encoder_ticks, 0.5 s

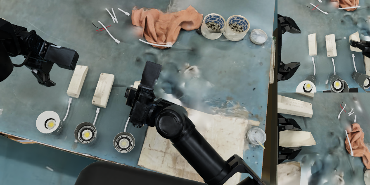R joints -27 -9 51 -92 -87 31 -71, 444 68 42, 51 16 -85, -3 -98 -20, 47. L joints -81 76 -96 -118 7 34 -62, 419 328 154, 12 -14 -98, -99 9 -13, 84. Camera 129 14 847, 37 6 -93, 22 -98 2
1745,1947,2633,1007,1061,2400,1235,47,1126,2914,952,701,2132,2436,1339,84

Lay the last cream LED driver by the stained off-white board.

1723,1939,2690,1045,1056,2358,1271,77,1126,2914,952,701,2132,2436,1339,84
